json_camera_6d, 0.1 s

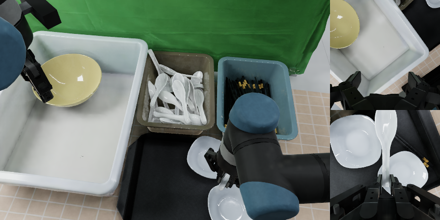R 148 169 712, 0 58 82, 80 49 -34, 14. L -254 -51 573, 2 58 82, 67 60 -44, 85. Camera 792, 0 -57 -82
{"right": {"position": [0.148, 0.169, 0.712], "rotation": [0.597, -0.656, 0.462, 0.802, 0.488, -0.345], "gripper": 0.014}, "left": {"position": [-0.254, -0.051, 0.573], "rotation": [0.740, -0.556, 0.379, 0.672, 0.598, -0.436], "gripper": 0.085}}

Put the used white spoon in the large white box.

{"right": {"position": [0.068, 0.127, 0.691], "rotation": [0.533, -0.692, 0.487, 0.846, 0.435, -0.308], "gripper": 0.000}, "left": {"position": [-0.254, -0.051, 0.573], "rotation": [0.740, -0.556, 0.379, 0.672, 0.598, -0.436], "gripper": 0.085}}
